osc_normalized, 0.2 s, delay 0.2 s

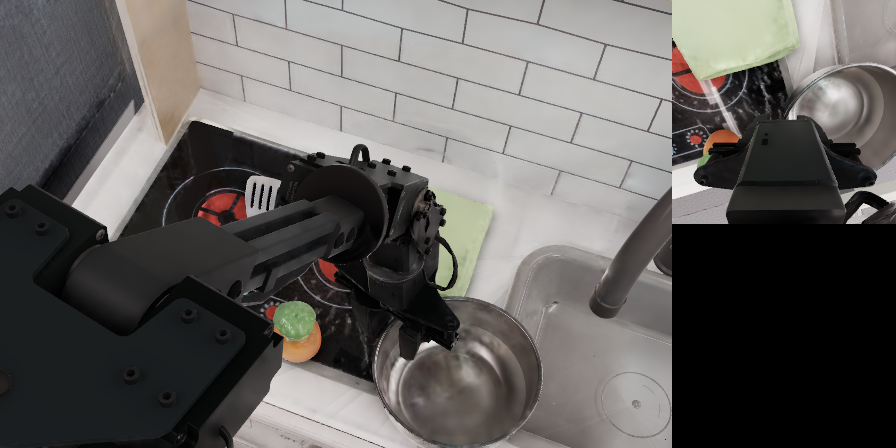R 272 -54 45, -3 -9 -100, -23 -97 10, 24. Camera 6 -123 602, 50 22 -84, 40 -92 0

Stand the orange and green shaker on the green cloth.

[0.002, 0.009, 0.041, 0.000, 0.000, 0.000, 0.00]
